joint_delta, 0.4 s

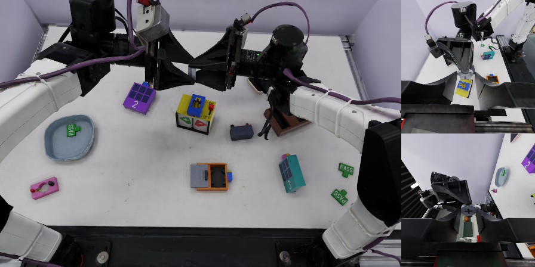R joints 20 105 69 35 -61 89, 360 6 270, 15 99 0, 0 0 -100, 39. L joints -20 96 79 -4 67 22, 355 18 277, 3 -99 -16, -100 -3 -6, 49. Camera -2 8 698, 44 -3 -90, 0 -100 3

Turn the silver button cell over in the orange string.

R500500500500500500461 L500500500500500500451
